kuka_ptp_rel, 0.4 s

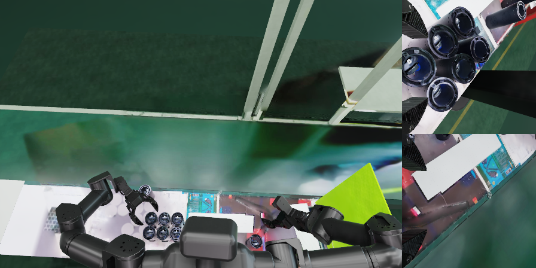R joints 8 -114 48 -133 -61 0 -1, 250 -317 213, 33 38 -86, 77 -64 0, 85. L joints -47 64 -83 -75 14 -47 -75, 231 276 163, -51 -50 -70, -71 71 1, 86. Camera -4 28 1489, 48 -1 -88, 1 -100 1

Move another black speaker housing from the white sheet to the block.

R: GRIP(85.5)
L: PTP_REL {A1 0.36, A2 8.79, A3 -0.28, A4 -35.76, A5 -4.28, A6 33.67, A7 14.48}
L: GRIP(85.7)
